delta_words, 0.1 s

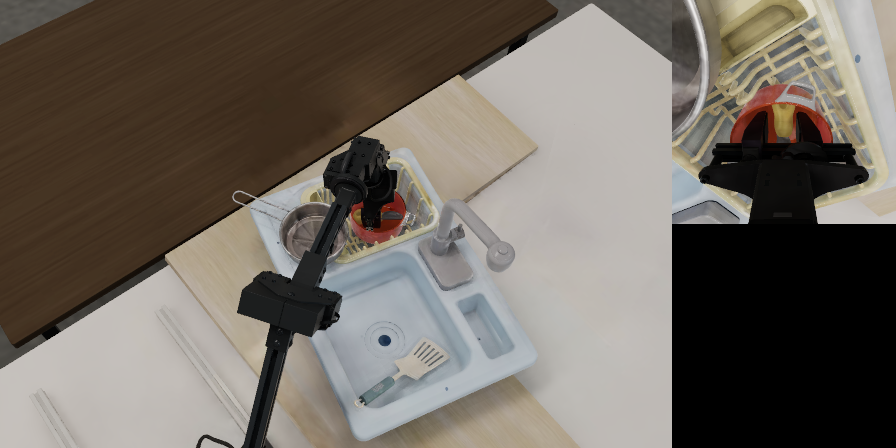R 61 963 599, 11 99 -1, 9 0 100, 29. Camera 1026, 0 86 51, 100 0 0

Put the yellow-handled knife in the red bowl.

R right 2 up 23 tipaway 0 open 1
